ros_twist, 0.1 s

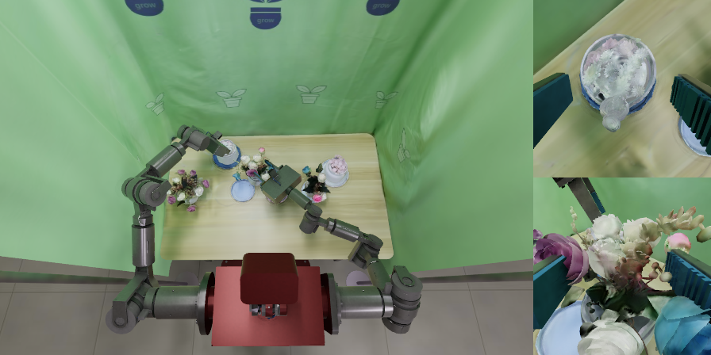R 500 26 180, 69 66 -29, 69 -72 0, 67. L 615 204 156, 31 -26 -91, -62 -78 1, 74. Camera 38 14 1246, 37 -1 -93, 0 -100 1

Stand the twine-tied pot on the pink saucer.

right_twist: {linear: {x: -0.113, y: -0.172, z: 0.054}, angular: {x: -0.03, y: -0.03, z: -0.31}}
right_gripper: {position: 0.044}
left_twist: {linear: {x: 0.000, y: 0.000, z: 0.000}, angular: {x: 0.00, y: 0.00, z: 0.00}}
left_gripper: {position: 0.074}
